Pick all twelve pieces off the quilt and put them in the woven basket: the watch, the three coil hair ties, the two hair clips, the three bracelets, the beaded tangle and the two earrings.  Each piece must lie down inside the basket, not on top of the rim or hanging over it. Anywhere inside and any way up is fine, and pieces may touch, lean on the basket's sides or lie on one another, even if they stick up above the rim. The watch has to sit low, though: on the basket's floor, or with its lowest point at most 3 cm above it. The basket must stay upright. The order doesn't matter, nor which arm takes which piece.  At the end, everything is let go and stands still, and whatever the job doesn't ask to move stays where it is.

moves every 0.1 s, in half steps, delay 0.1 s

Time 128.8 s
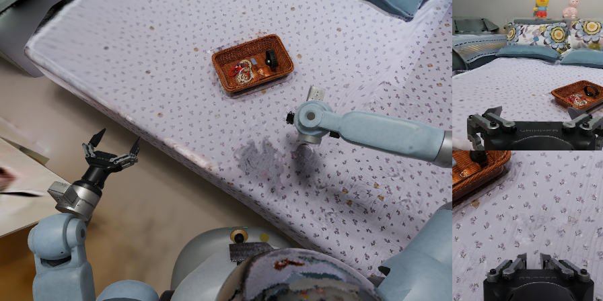C570 R562716354512591540596500473022e628613285 L428667327525526593597499475104e419677171

R540514442498510500500e536516456
R542514443498512500500e534518455
R540514442496512501500
R540510444498512500500
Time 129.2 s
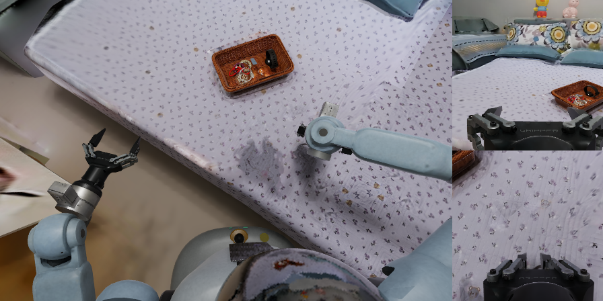C570 R572719341515592537593499463022e635616275 L428667327525526593597499475104e419677171

R542512443498512500500
R521510463498506500500
R520508469498506500500
R524506468500508500500
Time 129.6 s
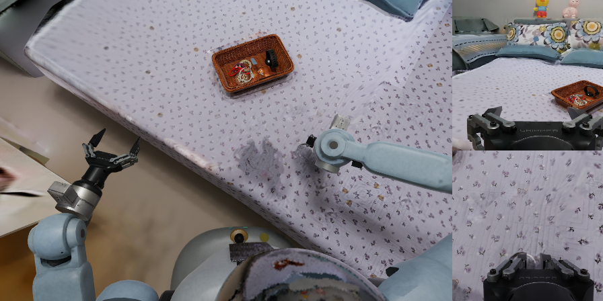C570 R578720334517592535591499457022e639616269 L428667327525526593597499475104e419677171

R527508464498508500500
R513504476
R512504482500504500500
R512504482
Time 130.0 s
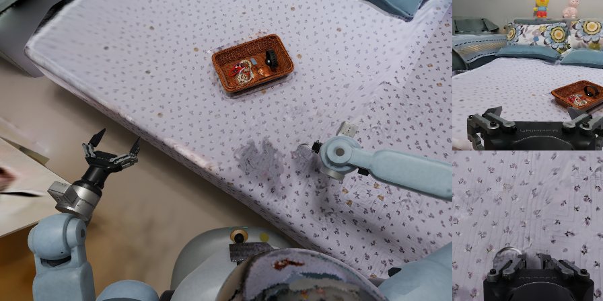C570 R582721329519592534588499453022e642616264 L428667327525526593597499475104e419677171

R513506480498504500500
R510504484
R508502487
R508504485500502500500
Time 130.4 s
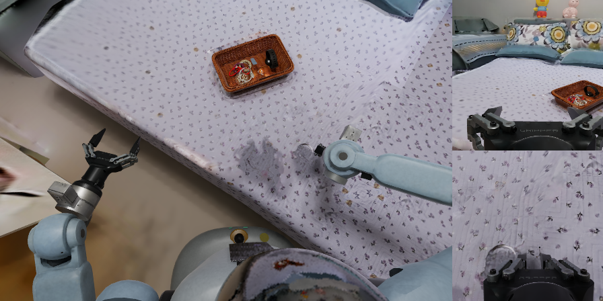C570 R585722326520592533587499452022e643616262 L428667327525526593597499475104e419677171

R508504487
R508504487500504500500
R505502491
R501500496
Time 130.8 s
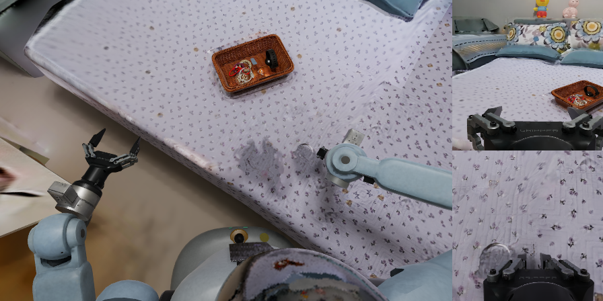C570 R586722324520592533586499450022e644616259 L428667327525526593597499475104e419677171

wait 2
R502504502
R505510503
R507514505
R507514505
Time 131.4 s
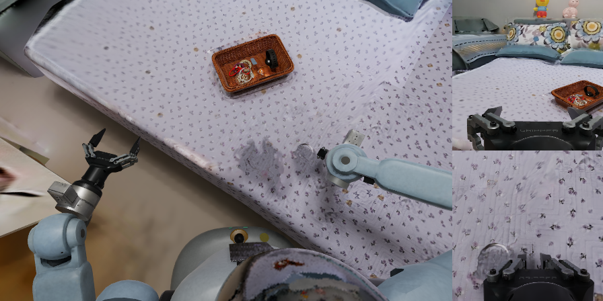C570 R587724324520592533586499449022e644617259 L428667327525526593597499475104e419677171

R507514505
R505514505
R502508502
R502508502
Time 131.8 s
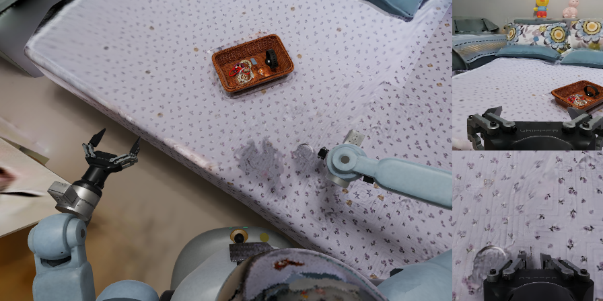C570 R588726325521592533586499449022e644617260 L428667327525526593597499475104e419677171

R503512504
R502510502
R500508502
R498510502
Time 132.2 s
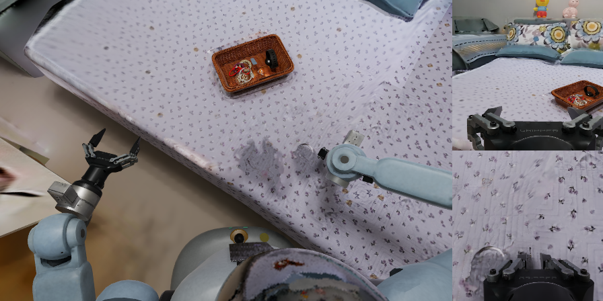C570 R589728325520592533586499449022e644618260 L428667327525526593597499475104e419677171

R498512500
R498512500
R500514498
R500500500
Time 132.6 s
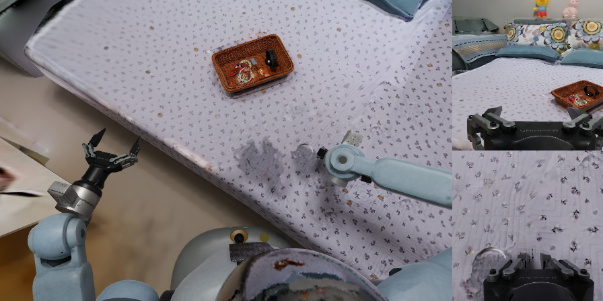C570 R588728326520592534586499449022e643618261 L428667327525526593597499475104e419677171

R500500500500500500500
hold
hold
R498506498500500500492
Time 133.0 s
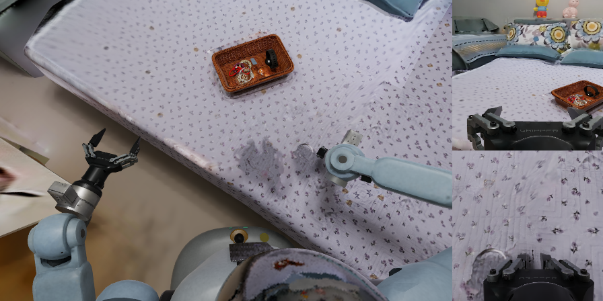C570 R589728326521592534586499449022e643618261 L428667327525526593597499475104e419677171

R498508498500500500492
R497508496498500500480
R499506496498500500484
R499504496498500500493
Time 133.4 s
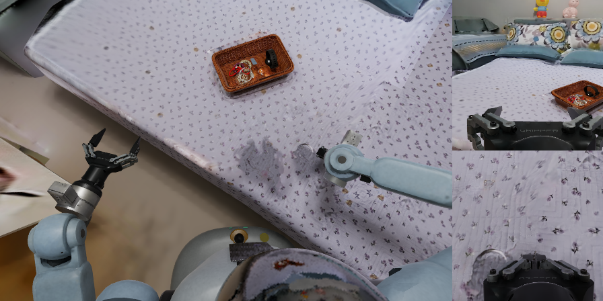C570 R588729327521592534586500449005e643618261 L428667327525526593597499475104e419677171

R499504496
R499504496
R499504496
R499488496
R499474496
R498448502
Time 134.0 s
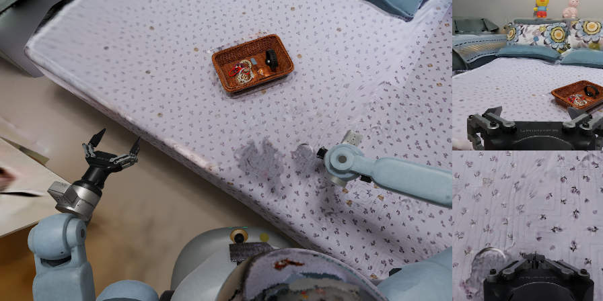C570 R589727326521592533586499449005e643617260 L428667327525526593597499475104e419677171

R497430505
R497452507
R497482505
hold
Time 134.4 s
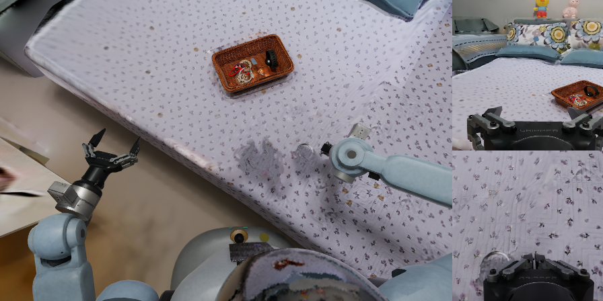C570 R588718326521592533586499449005e644615258 L428667327525526593597499475104e419677171

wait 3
R483494525502494500496
R469492549502490500496
R463488564502488500496
R465488566502488500496
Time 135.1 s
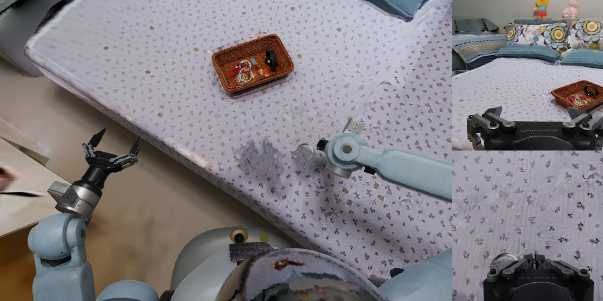C570 R584717331519592535589499454005e642615262 L428667327525526593597499475104e419677171

R465488564502488500496
R465488564502490500496
R465488564502490500496
R465488564502490500496
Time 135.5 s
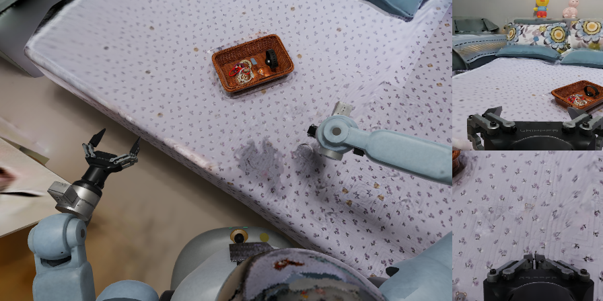C570 R576715345516592537593499463005e636614273 L428667327525526593597499475104e419677171

R465490564502490500496
R465490564502488500496
R465488564502488500496e475510534
R465488564504490501496e474514532
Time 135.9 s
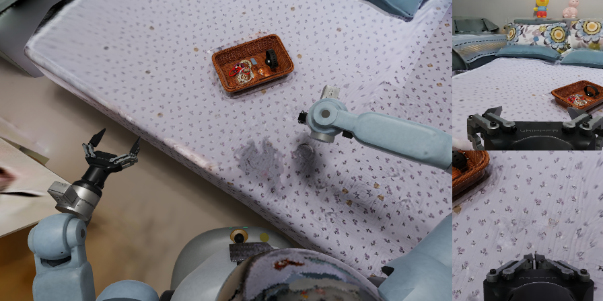C570 R568713357512591539596499471005e630614281 L428667327525526593597499475104e419677171

R464492560502490502496
R464492560500490500496
R464490562502490500496
R465488564502490500496
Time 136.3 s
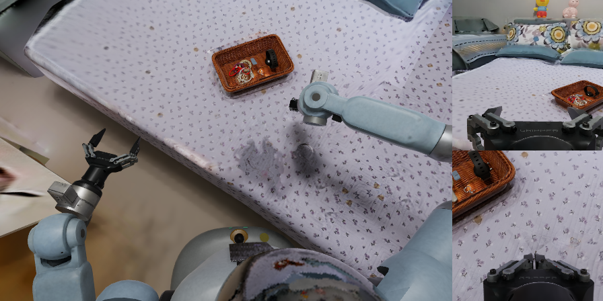C570 R560711369509591540598500479005e624615288 L428667327525526593597499475104e419677171

R467488563502490500496
R465486566502490500496e466518529
R465488564502490500496e466522527
R462494560502490502496
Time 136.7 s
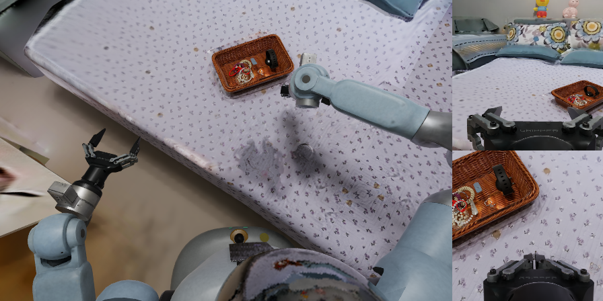C570 R554709380506591542599499487005e618616294 L428667327525526593597499475104e419677171

R464496560502490500496
R466494561502490500496
R464494562502490500496
R469494563502490500496
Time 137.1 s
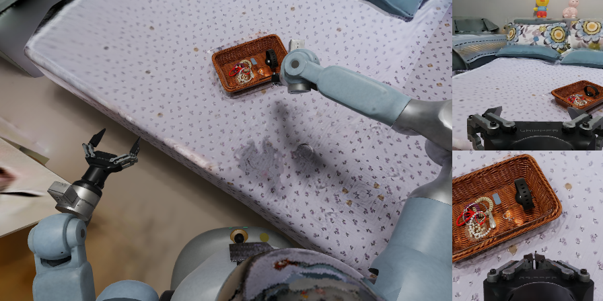C570 R546708391502590543600500495005e609618300 L428667327525526593597499475104e419677171

R467496563502490500496
R469496563502490500496
R466504561500490500496
R468510561500492500496
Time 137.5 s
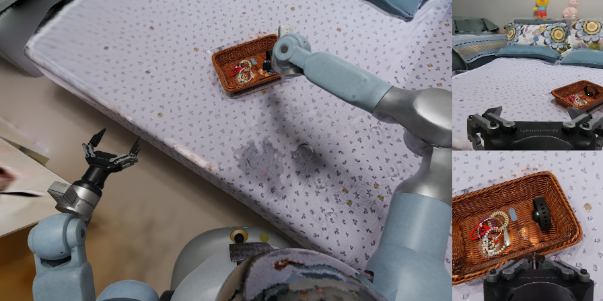C570 R538707404498590544600500504005e599618305 L428667327525526593597499475104e419677171

R474526556502492500496e435500523
R477540550502490500496e436502521
R491546538501492496496
R496544527500494498496
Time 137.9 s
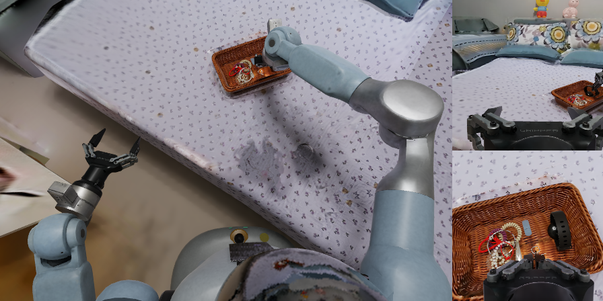C570 R530713415495589545599500513005e587620310 L428667327525526593597499475104e419677171

R496544517500494500496
R501526510
R501520506500498498496e480494505
R495522505e477490505
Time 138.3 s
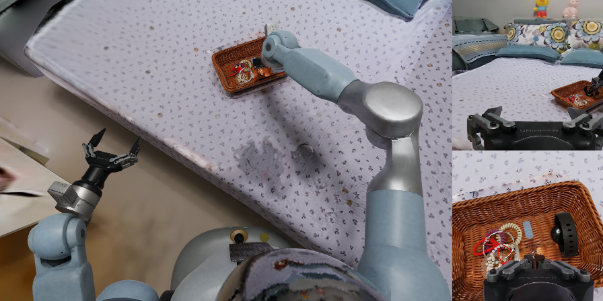C570 R530720417493590544599500516005e582622311 L428667327525526593597499475104e419677171

R497518507502496498496
R501514506
R501516506
R496518503500496500496
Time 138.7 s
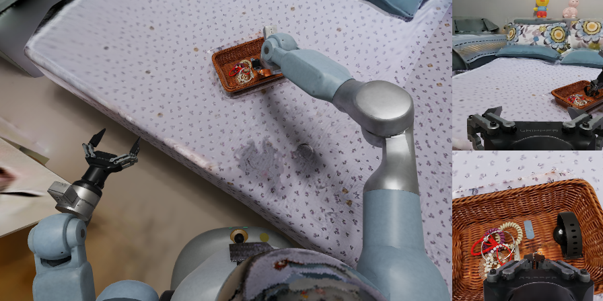C570 R530723418493589544598499518005e579622312 L428667327525526593597499475104e419677171

R496518503
R499516504e484496502
R496510501e486492502
hold
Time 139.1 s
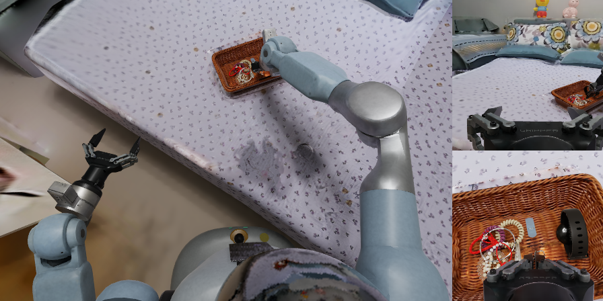C570 R529727418492590544598499519005e577623312 L428667327525526593597499475104e419677171

R501496504
hold
hold
R498500502500498500522
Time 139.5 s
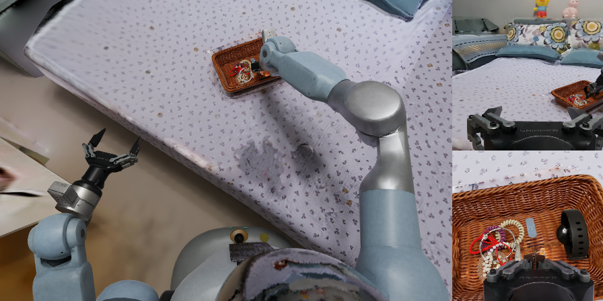C570 R529726418492590544598499519005e576622312 L428667327525526593597499475104e419677171

R498500500500498500522
R500500500500500500518
R498500500500500500505
hold
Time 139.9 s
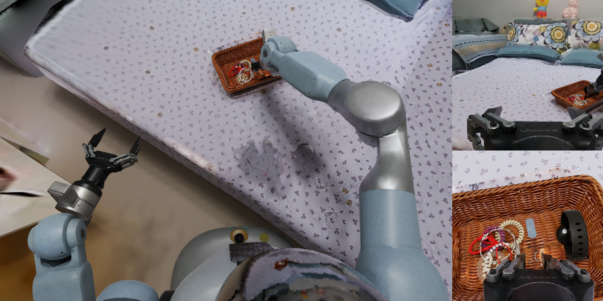C570 R529726418492589544598499520026e577622312 L428667327525526593597499475104e419677171

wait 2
R501476494
R503452490
R504436487
R504438483
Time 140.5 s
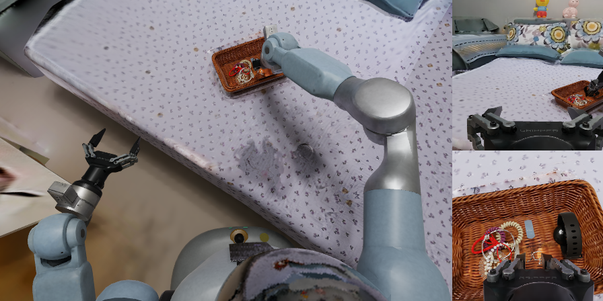C570 R530719417493589544598499519026e581617311 L428667327525526593597499475104e419677171

R502446473
R504448469
R507452465e536444485
R509452462e534440483
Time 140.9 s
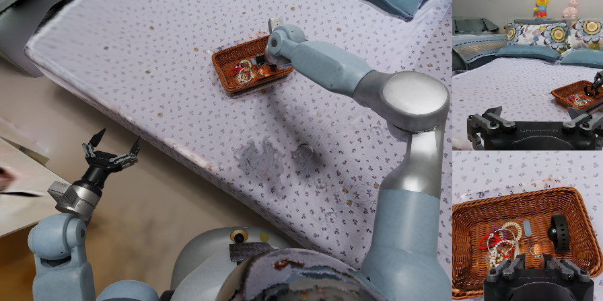C570 R532708411492590544598500519026e589608309 L428667327525526593597499475104e419677171

R516458457
R517464451
R510478460
R502486473
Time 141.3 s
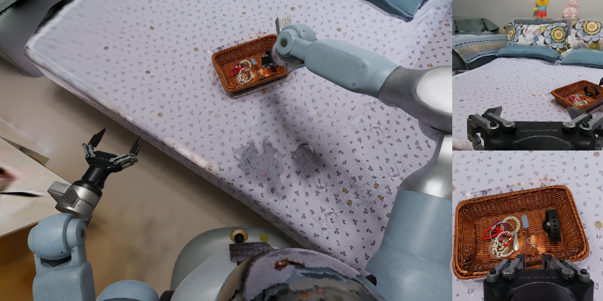C570 R536700404492589544598499520026e595600306 L428667327525526593597499475104e419677171

R501492482e501468492
R506492485e499466492
R508492489
R502494486
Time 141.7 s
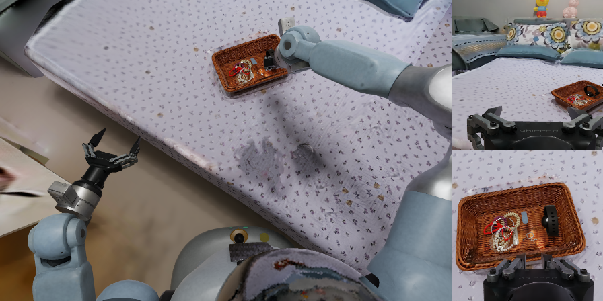C570 R536699400492589544598499520026e597595304 L428667327525526593597499475104e419677171

R506494485
R503494492e497478494
R501498496e493482497
hold
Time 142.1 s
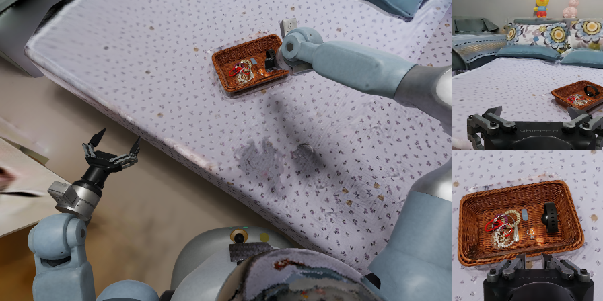C570 R537698399492589544598499520026e598593303 L428667327525526593597499475104e419677171

hold
hold
hold
hold
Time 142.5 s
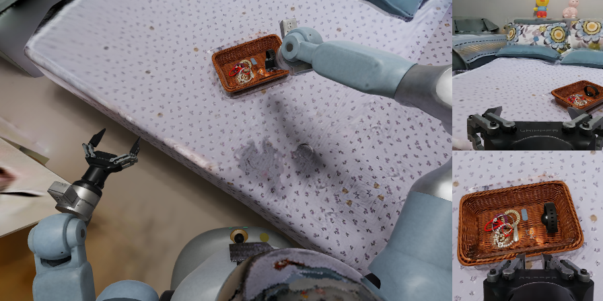C570 R537698399492590544598499520026e597592303 L428667327525526593597499475104e419677171

hold
hold
hold
hold
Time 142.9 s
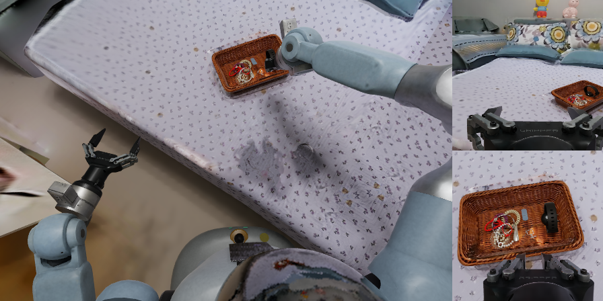C570 R537698399492590544598499520026e597592303 L428667327525526593597499475104e419677171

hold
hold
hold
hold
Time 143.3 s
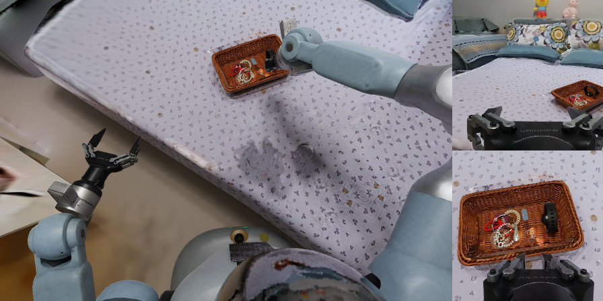C570 R537698399492590544598499520026e597592303 L428667327525526593597499475104e419677171

done
